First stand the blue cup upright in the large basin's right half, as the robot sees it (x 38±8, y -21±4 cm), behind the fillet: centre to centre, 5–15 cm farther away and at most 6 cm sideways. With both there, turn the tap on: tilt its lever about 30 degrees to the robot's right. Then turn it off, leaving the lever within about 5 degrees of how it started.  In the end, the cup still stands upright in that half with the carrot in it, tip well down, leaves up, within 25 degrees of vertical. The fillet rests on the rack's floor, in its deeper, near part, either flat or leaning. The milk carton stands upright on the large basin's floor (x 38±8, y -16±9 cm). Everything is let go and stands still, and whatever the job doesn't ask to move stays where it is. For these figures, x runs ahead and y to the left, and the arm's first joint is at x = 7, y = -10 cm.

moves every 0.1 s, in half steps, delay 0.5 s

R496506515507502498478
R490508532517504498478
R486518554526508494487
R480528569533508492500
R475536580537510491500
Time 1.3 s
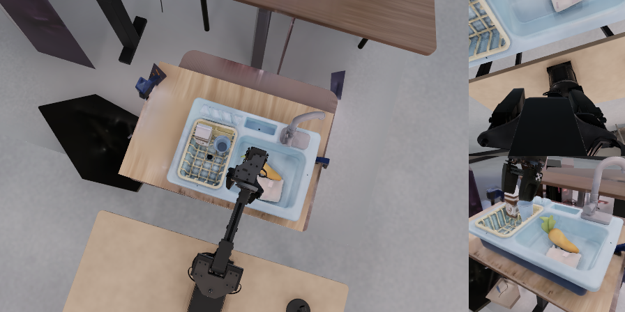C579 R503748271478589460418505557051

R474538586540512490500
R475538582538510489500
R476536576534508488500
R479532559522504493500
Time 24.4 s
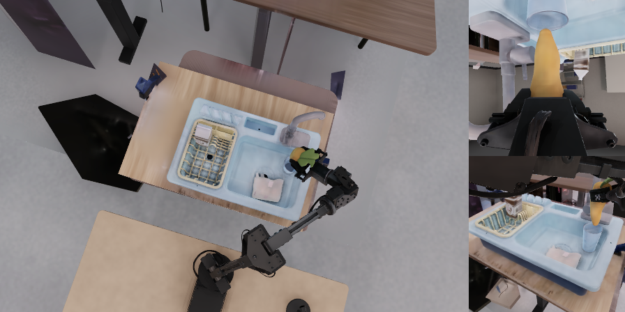C579 R541753300431541560566503575032

hold
hold
hold
R498518499499500502490
R498538499499502504490
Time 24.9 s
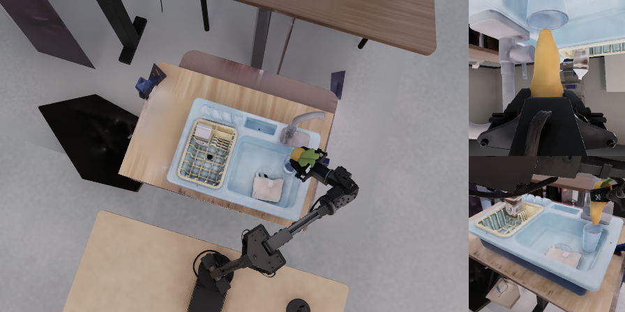C579 R541753300431541560566503575032

R499554498
R499564496495500503490
R501558498
R500550500
R498540499
R499536498
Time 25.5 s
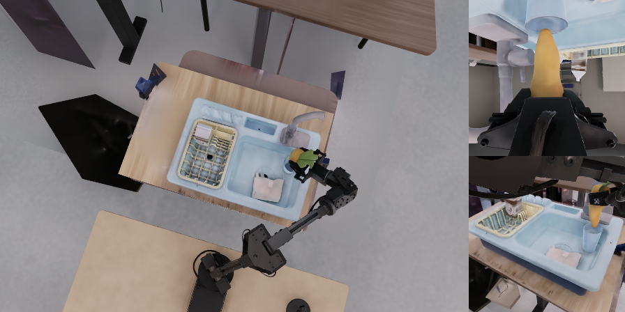C579 R540756299429539559565502576032

R499532498
R499530498
R499522498
R499514498
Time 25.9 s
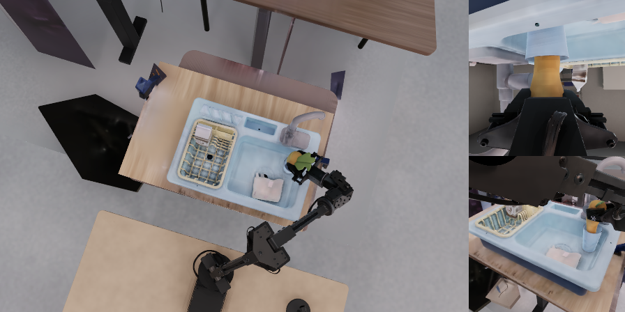C579 R540765299429537560565502576032

R501508498
R501508498
R499508498496500499520
R501508498496500499520
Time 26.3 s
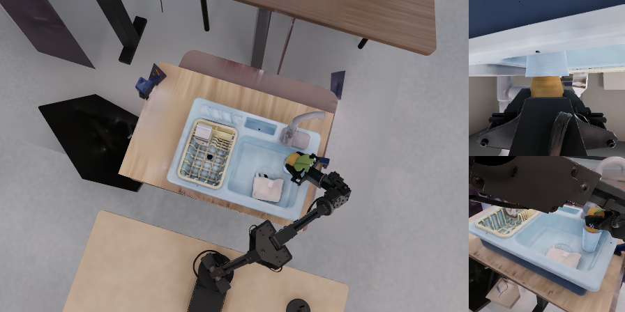C579 R540770299429537560565503576032

R500506500498500499516
R500504500
hold
hold
hold
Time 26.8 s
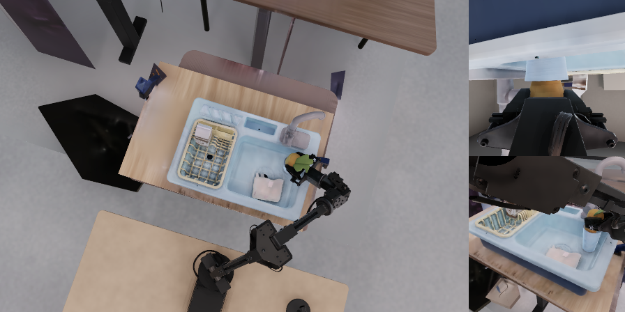C579 R540770299429538559565503576041

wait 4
R515498489
R530494479502498499500
R543496462501496496500
R549496447502492492500
R520498431499474479500
R488498418498456467500
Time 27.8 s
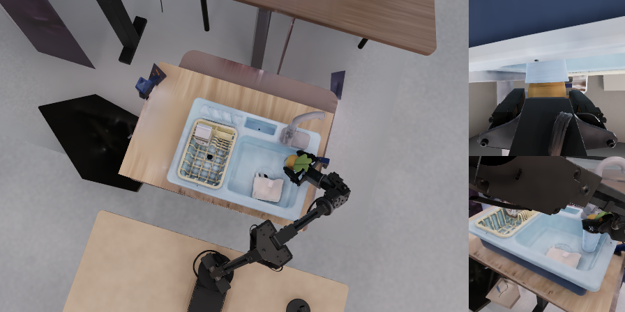C579 R540771299429538559565504576050

R471492422497448462500
R466488425498446460500
R466490448498446458490
R466492471499446456490
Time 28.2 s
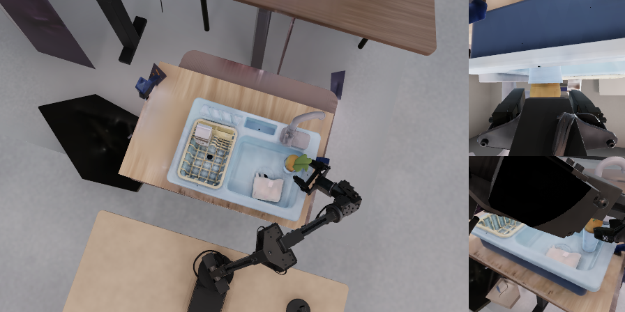C579 R547772291428543555561500580050

R465492493499444456494
R460492512498442458500
R458494520498440458500
R460494521498440458500
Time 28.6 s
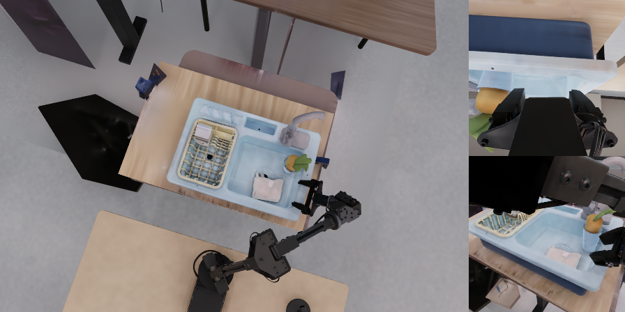C579 R542773274427564527527490596048

R460492521500440459500
R457492522500440459500
R458492520500440459500
R457492522500440459500
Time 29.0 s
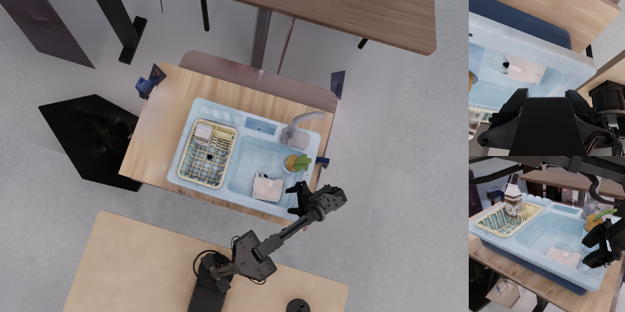C579 R536774270444583499485492599041

R457494522498440458500
R457494522498440458500
R457506524500440459500
R454516527500440461500
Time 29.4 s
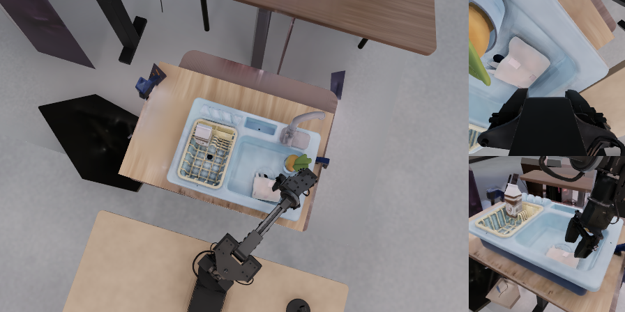C579 R530775272475595480447504585041

R458536528498450467500
R460554527497458472500
R470544519496470483500
R479532511496480491500
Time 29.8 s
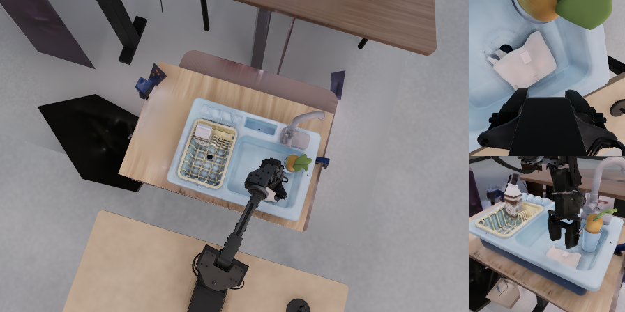C579 R524776274514596474422526557041

R490514508501492496500
R493504502
R495500503
R495500503
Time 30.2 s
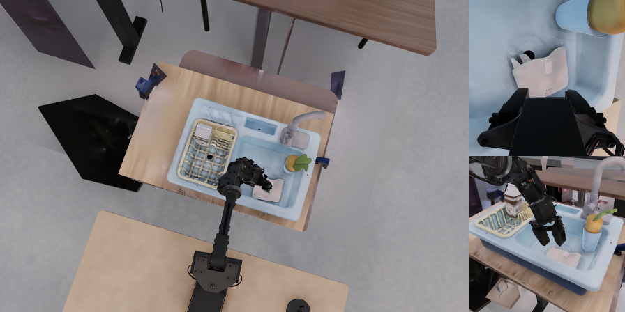C579 R518784279543588483416547527041

R497498503
R495498503
R497498503
hold
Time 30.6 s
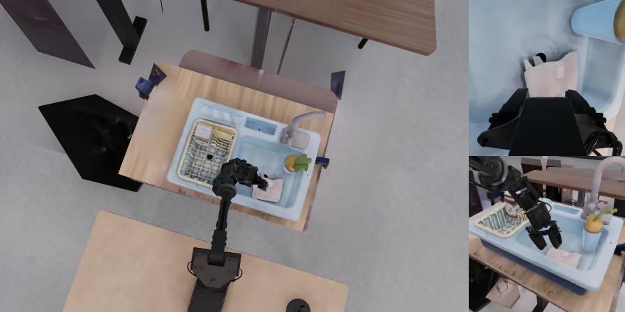C579 R518786279546588485416548524041

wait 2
R499514502
R499526502
R502534501497500497500
R502536499495500495500
R514522493489500470500
R526506488481500447500
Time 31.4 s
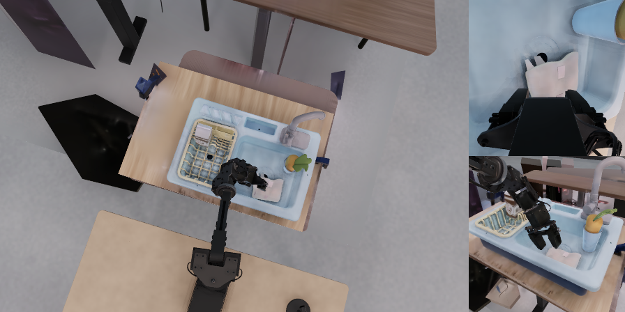C579 R517786280545588486416548525041

R531504485482498458500
R534510482486500476500
R534512480490502491500
R534514480492502500500
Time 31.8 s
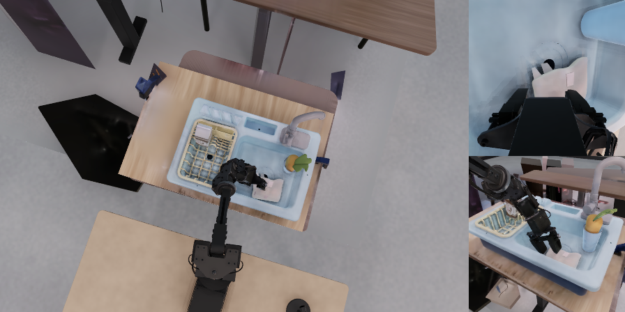C579 R518791281550585486419552526041

R533512477495502503500
R531510477495504503500
R531508477495504503500
R531508477496504501500
